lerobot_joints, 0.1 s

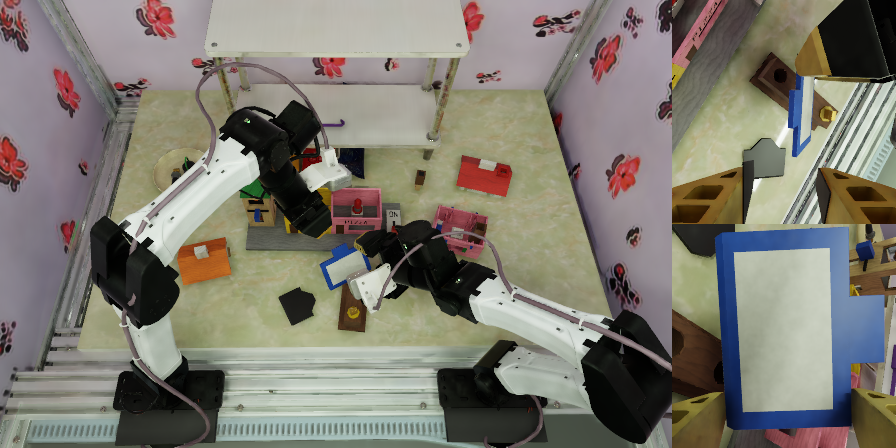R joints 42 64 28 -2 -10 -81, 223 -68 118, 46 64 -61, 57 31 76, 61. L joints -39 104 103 -79 25 17, 250 24 216, -13 -41 -90, -81 -48 34, 34. Camera -166 -4 952, 49 -1 -87, -1 -100 0
{"right_j1.pos": 42.0, "right_j2.pos": 63.8, "right_j3.pos": 27.6, "right_j4.pos": -1.9, "right_j5.pos": -9.9, "right_j6.pos": -80.9, "right_grip.pos": 66, "left_j1.pos": -38.8, "left_j2.pos": 103.9, "left_j3.pos": 103.3, "left_j4.pos": -79.3, "left_j5.pos": 24.7, "left_j6.pos": 16.7, "left_grip.pos": 37}

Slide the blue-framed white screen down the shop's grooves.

{"right_j1.pos": 43.9, "right_j2.pos": 65.0, "right_j3.pos": 24.6, "right_j4.pos": 14.6, "right_j5.pos": -7.2, "right_j6.pos": -81.6, "right_grip.pos": 21, "left_j1.pos": -38.8, "left_j2.pos": 103.9, "left_j3.pos": 103.3, "left_j4.pos": -79.3, "left_j5.pos": 24.7, "left_j6.pos": 16.7, "left_grip.pos": 36}
